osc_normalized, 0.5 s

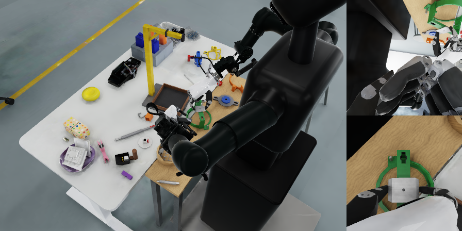R 325 4 74, -37 35 -86, 68 74 1, 47, tips -15 111 193, -15 183 201, -26 128 150, -48 134 143, -69 139 137. L 266 185 233, -35 -85 -39, 93 -30 -19, 32, tips 57 129 192, 60 183 201, 60 135 146, 80 139 136, 101 145 128. Camera -145 775 1143, 40 -48 -78, -77 -64 0

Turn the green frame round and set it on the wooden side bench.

[0.005, 0.022, 0.002, 0.008, -0.006, 0.014, 1.00, 0.000, 0.000, 0.000, 0.000, 0.000, 0.000, 0.000, 0.000, 0.000, 0.000, 0.000, 0.000, 0.000, 0.000, 0.000, 0.000, 0.000, 0.000, 0.000, 0.000, 0.000, 0.24, 0.000, 0.000, 0.000, 0.000, 0.000, 0.000, 0.000, 0.000, 0.000, 0.000, 0.000, 0.000, 0.000, 0.000, 0.000]
